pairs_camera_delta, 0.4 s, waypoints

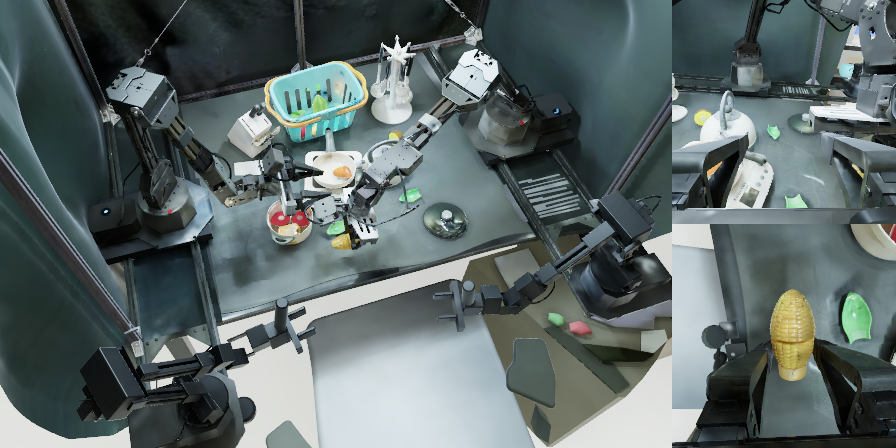R 39 39 1351, -24 63 74, -25 -78 58, 33. L -31 -97 1328, 97 -15 22, 25 75 -61, 68. Camera 1212, 0 -55 -83

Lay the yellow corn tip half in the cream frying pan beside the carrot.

R: position x=+11 y=-72 z=-15 rotation rx=+2.5 ry=-1.2 rz=+2.4 grip=-33 | L: position x=+18 y=+78 z=+0 rotation rx=+5.3 ry=-2.4 rz=+4.1
